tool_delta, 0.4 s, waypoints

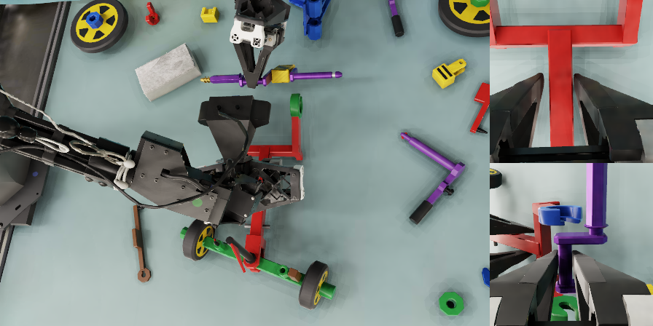R -162 625 399, -35 67 -66, 10 72 68, 9. L -163 676 258, 4 88 48, 99 1 -10, 22. Camera 707, -25 89 37, 96 27 0

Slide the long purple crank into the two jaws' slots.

R500500503500500500491 L500500500500500500482
